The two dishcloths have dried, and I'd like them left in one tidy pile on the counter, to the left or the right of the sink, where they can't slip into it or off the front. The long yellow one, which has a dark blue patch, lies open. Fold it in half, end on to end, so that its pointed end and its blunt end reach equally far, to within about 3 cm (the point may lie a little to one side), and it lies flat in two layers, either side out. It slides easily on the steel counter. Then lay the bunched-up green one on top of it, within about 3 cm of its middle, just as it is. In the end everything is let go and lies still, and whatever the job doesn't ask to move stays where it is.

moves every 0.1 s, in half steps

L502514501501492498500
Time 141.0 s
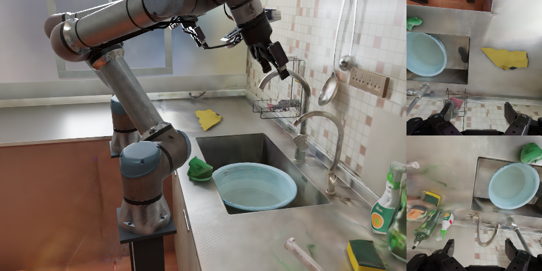C523 R551551472549586514470501596088 L502554631547587511474501597087

L500528503504484498500
L502558504507466495495
L502584507509452495495
L504616508512434491491
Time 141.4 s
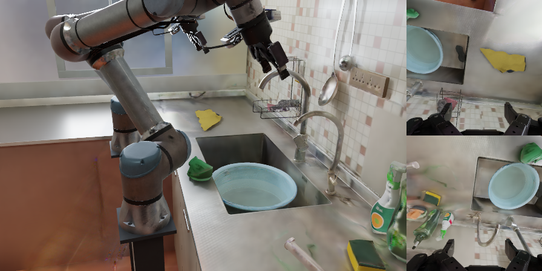C523 R551551472549586514470501596088 L502561632546587519463499593086

L504640511516422490491
L506656512517412488489
L504664514520408488492
L503668512520406488490
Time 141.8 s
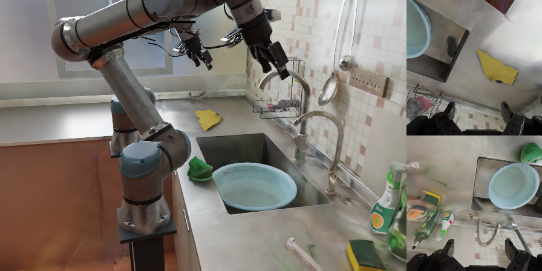C523 R551551472549586514470501596088 L503579633539583540433496574078

L503670512521404486491
L503672512521404486490
L501672511521402486492
L500674513521402486489
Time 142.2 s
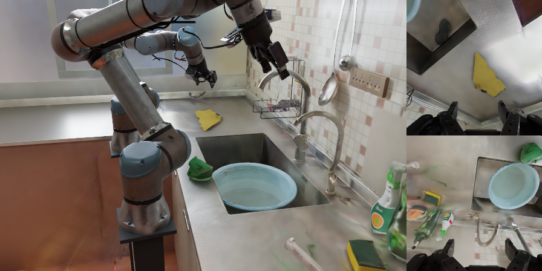C523 R551551472549586514470501596088 L504599634522578559409495541069

L499674512523402487491
L498676516521406489490
L498678519519410489491
L497672523515434491495
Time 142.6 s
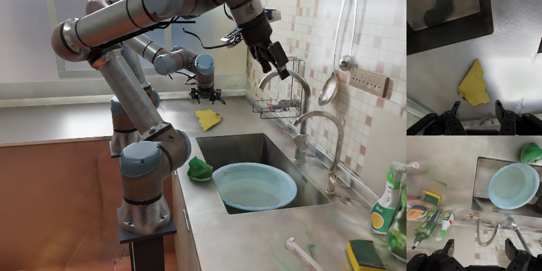C523 R551551472549586514470501596088 L504620636500572570400498503061

L497668526509456495500
L496640525505476497500
L497614523503488500500
L496576518501494498500
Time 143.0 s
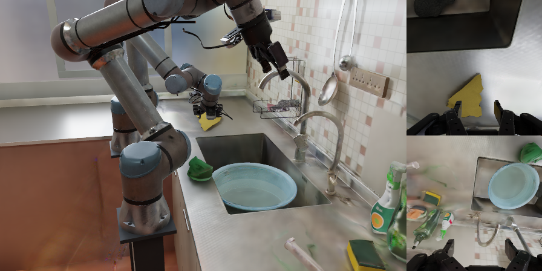C523 R551551472549586514470501596088 L504638639492570571401500489058

L499546512
L499524507
L499512504
L499506502
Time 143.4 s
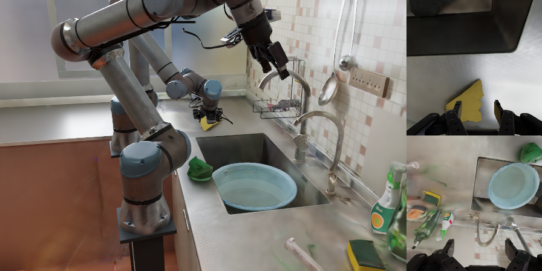C523 R551551472549586514470501596088 L503642640491570571401500488058

hold
hold
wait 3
L502514504
L505528509
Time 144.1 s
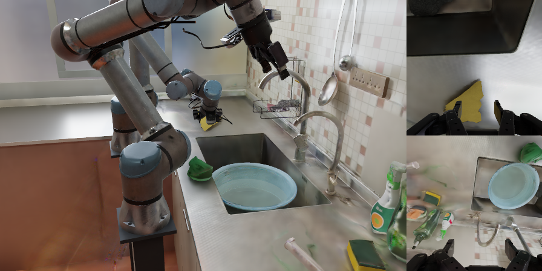C523 R551551472549586514470501596088 L503643640491569571401500488058

L506548515
L505562522
L504562524
L502558527
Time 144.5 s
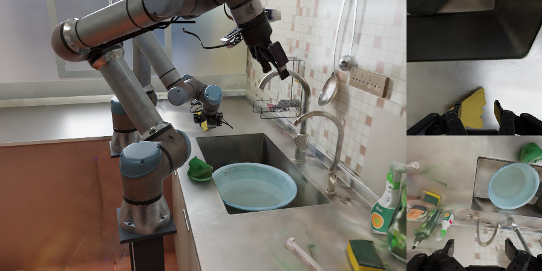C523 R551551472549586514470501596088 L504648642491570571401500488058

L500546523
L498536519
L497522513
L498514509
